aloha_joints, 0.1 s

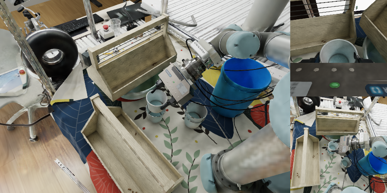R joints -41 -95 120 -83 -43 -131, 430 79 127, 19 79 -59, 97 -23 0, 79. Camera 130 399 705, 47 -40 -79, -63 -77 1
[-0.720, -1.652, 2.099, -1.455, -0.751, -2.293, 0.71]

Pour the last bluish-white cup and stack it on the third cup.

[-0.720, -1.596, 2.169, -1.580, -0.750, -2.291, 0.34]
